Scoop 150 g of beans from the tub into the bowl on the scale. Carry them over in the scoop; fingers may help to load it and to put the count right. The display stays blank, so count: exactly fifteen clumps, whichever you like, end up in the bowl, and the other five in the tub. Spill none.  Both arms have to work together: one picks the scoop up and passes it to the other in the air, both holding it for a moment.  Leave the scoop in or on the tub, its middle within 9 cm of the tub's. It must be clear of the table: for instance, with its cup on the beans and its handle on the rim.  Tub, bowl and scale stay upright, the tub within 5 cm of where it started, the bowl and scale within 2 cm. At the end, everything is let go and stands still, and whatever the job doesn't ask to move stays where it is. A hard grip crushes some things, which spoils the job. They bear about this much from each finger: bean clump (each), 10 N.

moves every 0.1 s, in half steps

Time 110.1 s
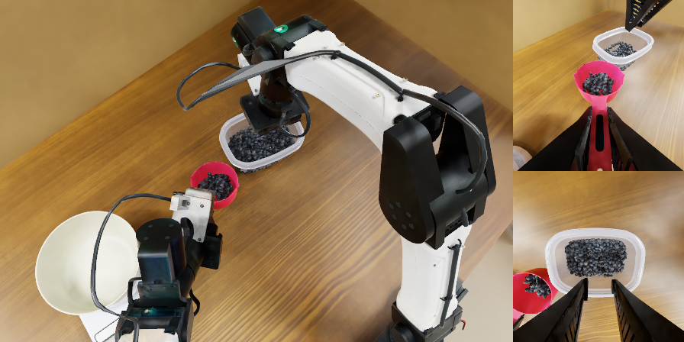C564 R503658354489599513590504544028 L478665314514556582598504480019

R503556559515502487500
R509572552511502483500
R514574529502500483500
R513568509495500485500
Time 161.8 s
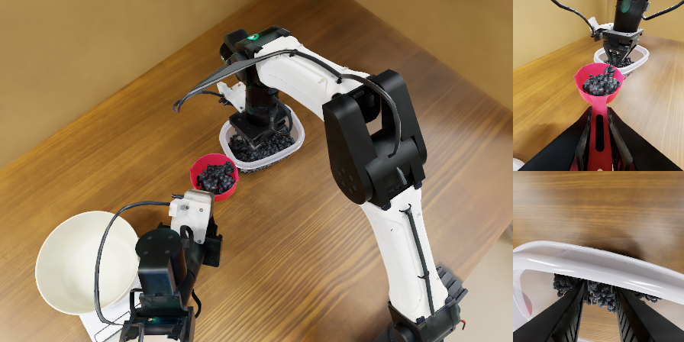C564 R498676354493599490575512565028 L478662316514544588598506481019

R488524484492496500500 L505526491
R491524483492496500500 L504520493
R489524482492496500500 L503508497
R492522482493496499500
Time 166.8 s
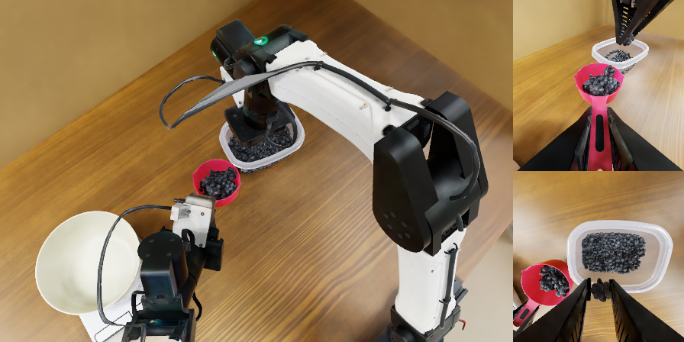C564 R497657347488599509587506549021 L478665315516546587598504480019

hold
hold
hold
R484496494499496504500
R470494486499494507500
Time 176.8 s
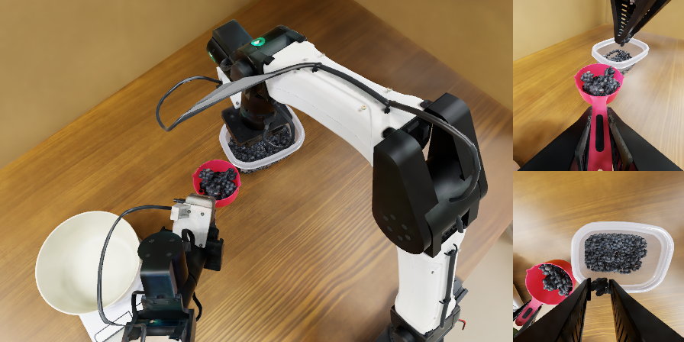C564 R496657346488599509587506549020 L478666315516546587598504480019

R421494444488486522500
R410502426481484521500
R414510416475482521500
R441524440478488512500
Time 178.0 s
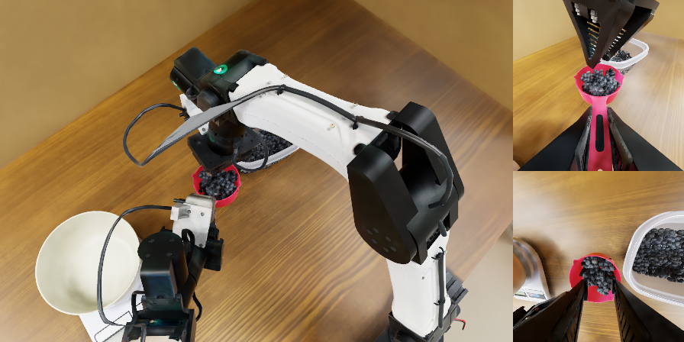C564 R480659333478597497579520558028 L478666315516546587598504480019

R501454501503504511500
R514448518509506508500
R527448530513508506500
R558454561517514499500
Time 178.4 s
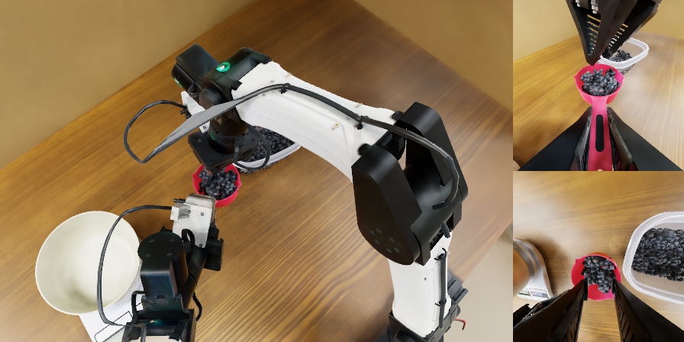C564 R481657334476597498580521556028 L478666315516546587598504480019

R587462588521520495500
R612478600521522486500
R622488598520520478500
R601492573516512479500
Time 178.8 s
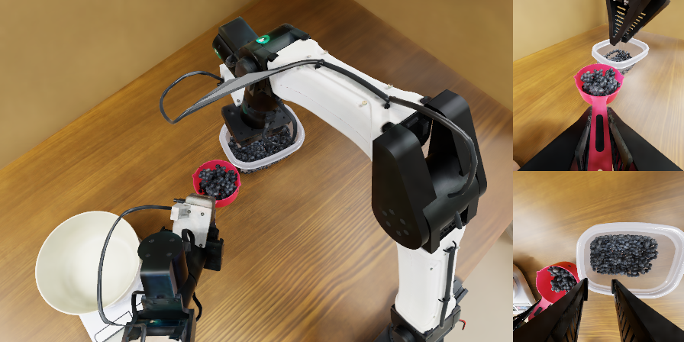C564 R496657348481598506588514545028 L478666315516546587598504480019

R579494553513506482500
R548494533509502487500
R529492519508498491500
R520492513507498493500
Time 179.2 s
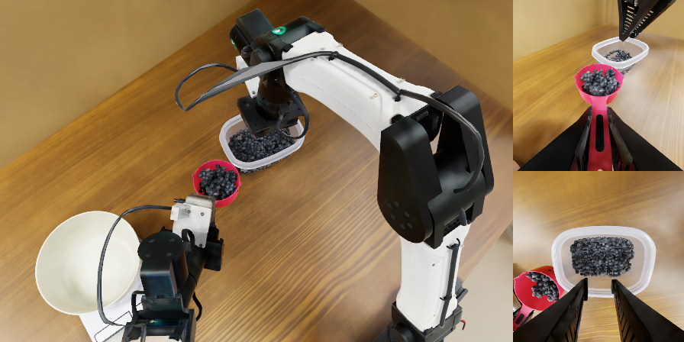C564 R501658352486599509590509543028 L478666315516546587598504480019

R517492511505498494500
R516492512505498494500
R516492512505498494500
R515492511504500496500
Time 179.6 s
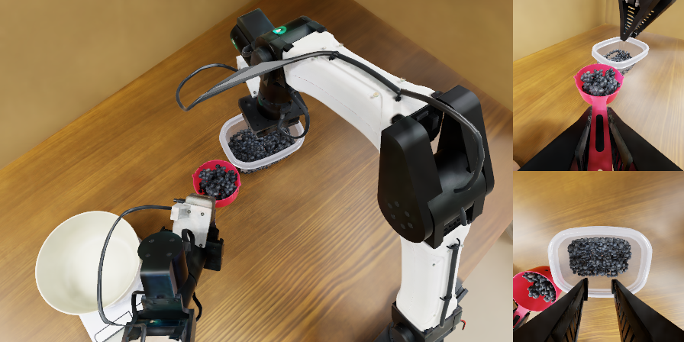C564 R502658352487599510589507544028 L478666315516546587598504480019

R510492507
R503492506
R499492504
R497492503
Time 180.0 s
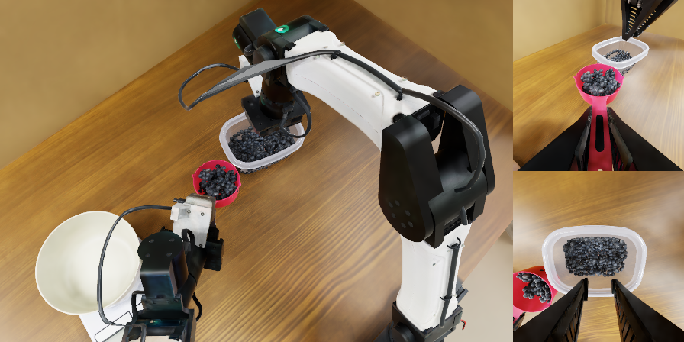C564 R504658353489599510590505544028 L478666315516546587598504480019

R497492503
R497492503
R497492503
R497492503
R497494503
R499496501
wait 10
R485512502499498499500
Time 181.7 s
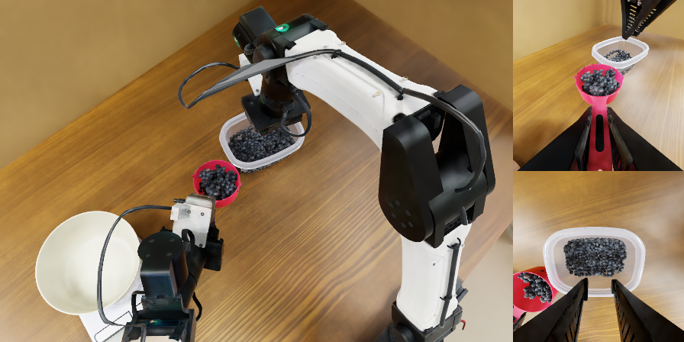C564 R504658353489599510590506544028 L478666315516546587598504480019

R472528504496498499500
R466556502490498493500
R466592493481498488500
R477610481477498484500
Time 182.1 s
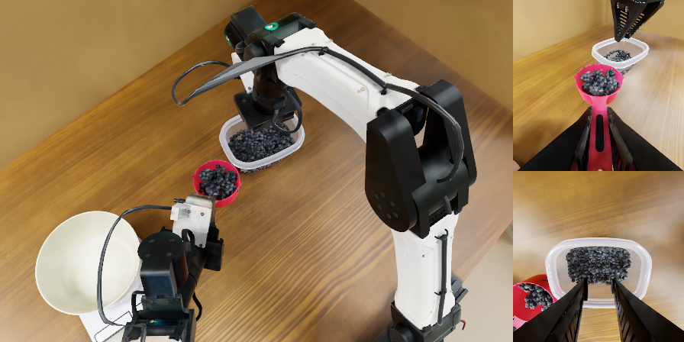C564 R500662355490599509589505545028 L478666315516546587598504480019

R490606475477498484500
R499588477480500487500
R500578479482500487500
R499570480484500488500
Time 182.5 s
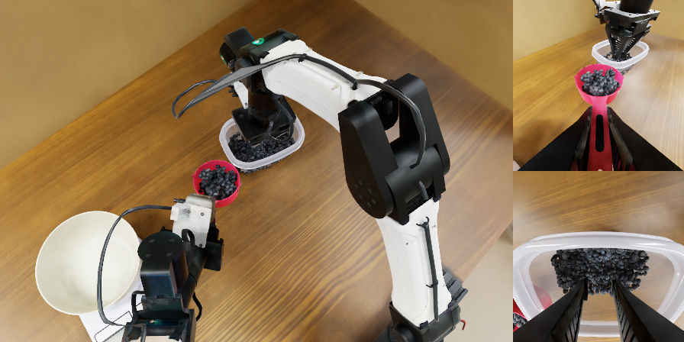C564 R500672354495600501589504545028 L478666315516546587598504480019

R499562480485500489500
R496548483488500492500
R495538485491500495500
R494532486494500495500
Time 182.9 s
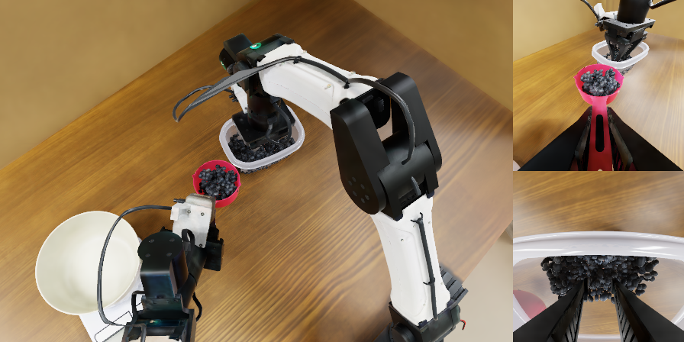C564 R500675354496600499589504545028 L478666315516546587598504480019

R495532485493500493500
R496534483491500495500
R495532485491500495500
R497528486494500495500
R499522489496500496500
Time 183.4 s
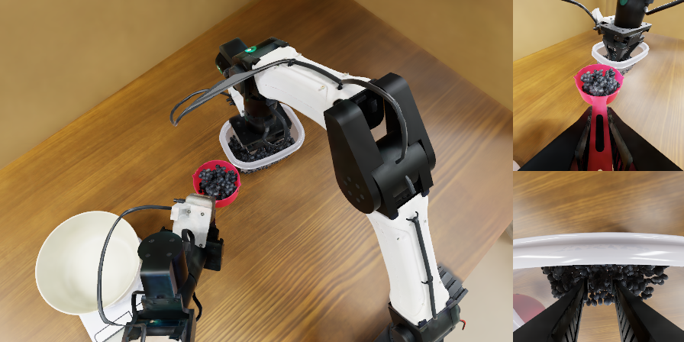C564 R499677353497600497589504545028 L478666315516546587598504480019

R505518491
R507508495
R507504495
R506502497
R505502494
R505502494
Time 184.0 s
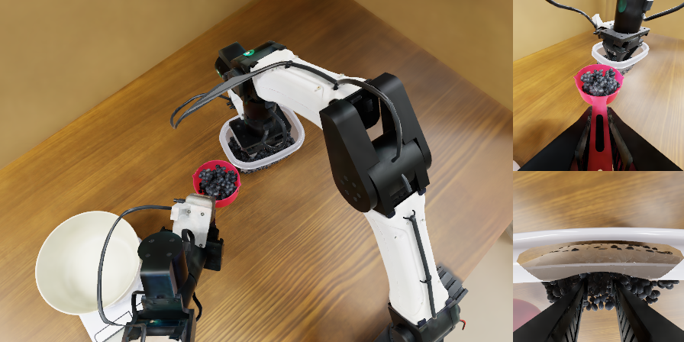C564 R499679352498600496589503545028 L478666315516546587598504480019

R506502497
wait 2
R500496503
R500496503
R500496503
R500496503
R500496503
R500496503
R499496501
R499496501500500500491
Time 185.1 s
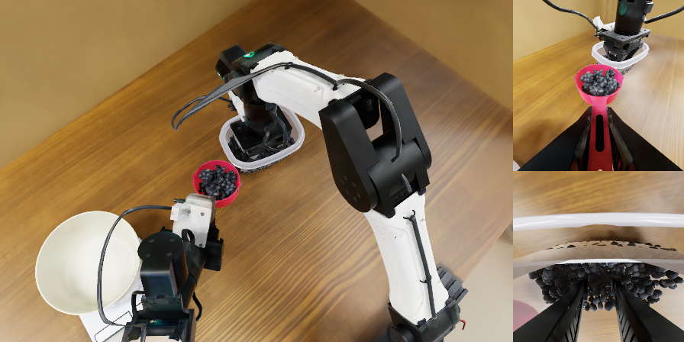C564 R500679351499600495589503545026 L478666315516546587598504480019

R499496501500500500491
R497496503501500501495
R497496506
R497496503
R499496501
R495472509506500505500
R491450513512500508500
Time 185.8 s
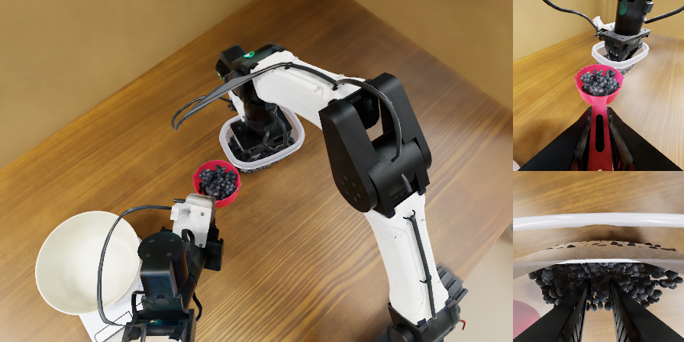C564 R500679351499600495589503545020 L478666315516546587598504480019

R487412515519500515500
R482378519528500520500
R481372497526496519500
R484390470519492515500
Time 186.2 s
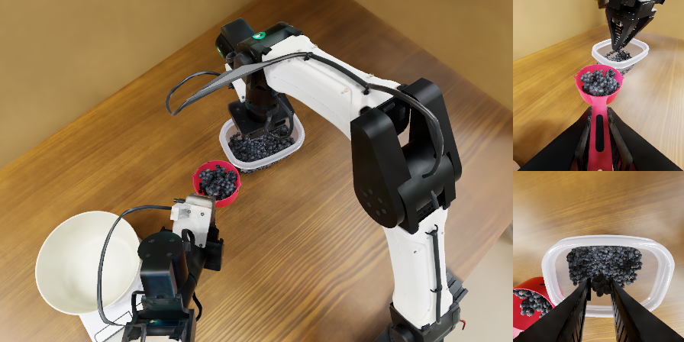C564 R498662354490599509589505546020 L478666315516546587598504480019

R489440455507492507500
R492480452500492500500
R496502466496496499500
R499506477
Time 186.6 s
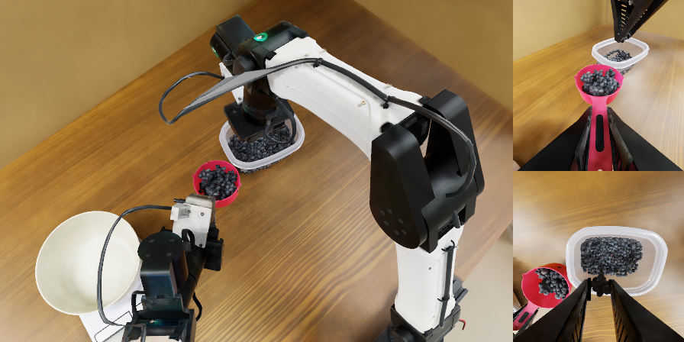C564 R496657349488599510587506549020 L478666315516546587598504480019

R499498486
R499498486
R498498487
R499498486
R498496490
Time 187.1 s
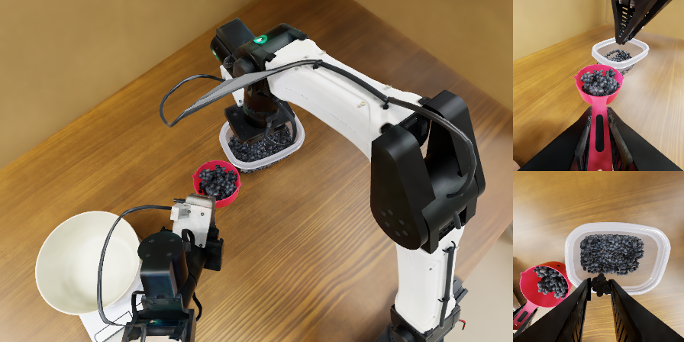C564 R497658348489599509587505549020 L478666315516546587598504480019

R497494494
R497496497
hold
hold
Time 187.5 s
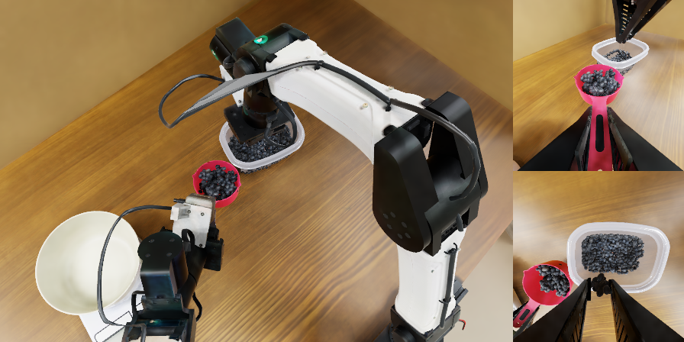C564 R497657347488599510587506549020 L478666315516546587598504480019

hold
R487498488499496501500
R474498479497494506500
R443494453492488512500
R418492430488484516500
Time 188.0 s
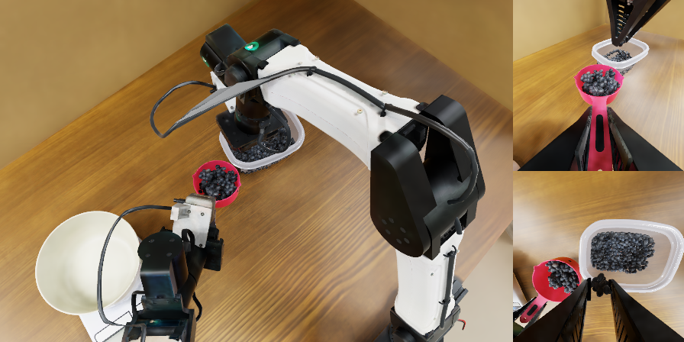C564 R492657342486599507585508553020 L478666315516546587598504480019

R406498414482482519500
R407502407478482521500
R436520436481488512500
R464536465483494504500
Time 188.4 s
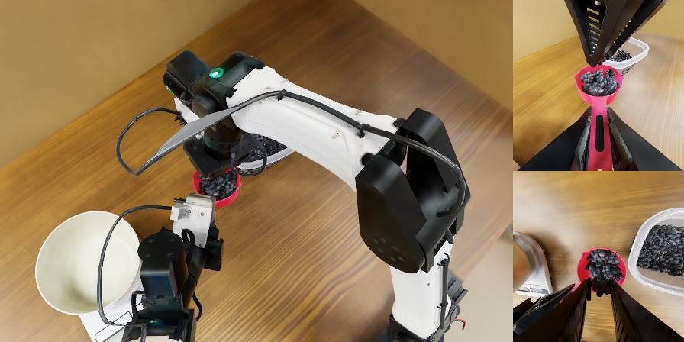C564 R479656329478598498578518560020 L478666315516546587598504480019

R485536489489498501508
R493536499491500498508
R494534500491500498505
R497534500493500496500
